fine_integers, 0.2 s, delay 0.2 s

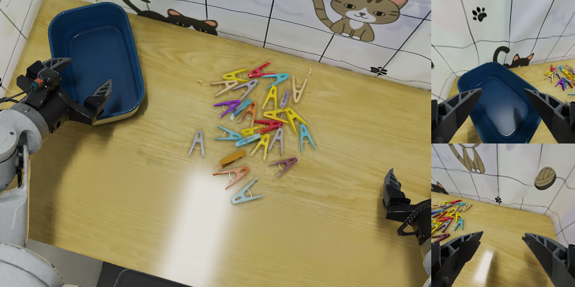R 358 -308 118, 77 21 -60, 27 -96 1, 79. L 378 304 124, 82 -18 -55, -22 -97 -1, 79. Camera 103 -20 1035, 23 7 -97, 28 -96 0
35828,-30848,11778,-26843,-3750,-13481,7880,37842,30357,12386,26647,-3077,14406,7880

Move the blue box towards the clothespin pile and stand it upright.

35828,-30848,11778,-26843,-3750,-13481,7880,41209,30047,12552,26727,-1533,15378,7880
